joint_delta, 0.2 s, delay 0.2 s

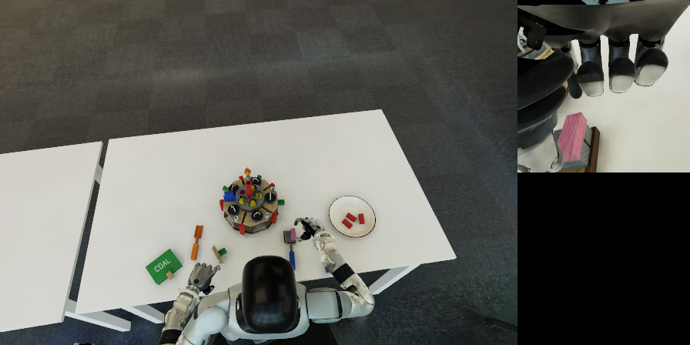R joints -6 -48 26 -18 -23 27 23, 299 -127 58, -1 50 -86, -100 1 1, 51, tips -16 -65 138, -16 -130 135, 2 -82 86, 16 -84 82, 28 -86 76. L joints 58 42 14 -35 52 -22 0, 140 181 61, 10 -39 -91, 92 -31 23, 51, tips 13 65 138, 10 130 135, 17 82 84, 30 83 78, 44 87 71. Camera -136 10 1121, 56 0 -83, -2 -100 -2

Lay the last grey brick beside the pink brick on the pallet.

R501497492492503502502504t500500500i500500500m500500500r500500500 L531466538574365536483503t500501500i500499500r500500500
